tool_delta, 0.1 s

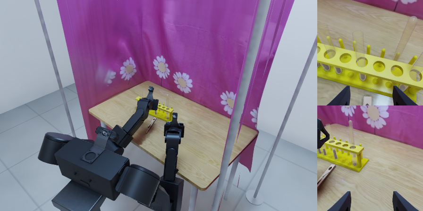R 89 778 963, 13 21 97, 99 0 -13, 44. L -30 811 1208, 30 50 81, 94 -3 -33, 45. Base. Camera 958, 0 56 83, 100 0 0

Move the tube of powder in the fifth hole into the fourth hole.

R500500500500500500499 L512489521503500501501
